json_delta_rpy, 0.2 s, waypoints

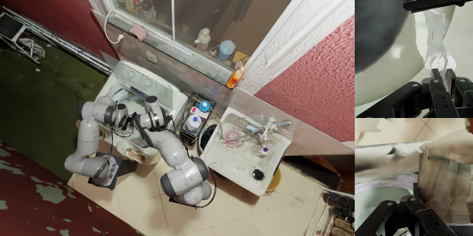R 301 -11 495, -42 -6 -91, -84 40 37, 53. L 318 303 90, -36 3 -93, -93 -6 36, 10. Camera 162 -201 1899, 19 4 -98, 21 -98 0

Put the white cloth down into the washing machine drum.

{"right": {"position": {"x": 1.4, "y": 0.4, "z": 1.1}, "grip": 0.17}, "left": {"position": {"x": -0.6, "y": 3.1, "z": 1.0}, "rotation": {"roll": 0.5, "pitch": -0.3, "yaw": 0.0}, "grip": 0.00}}
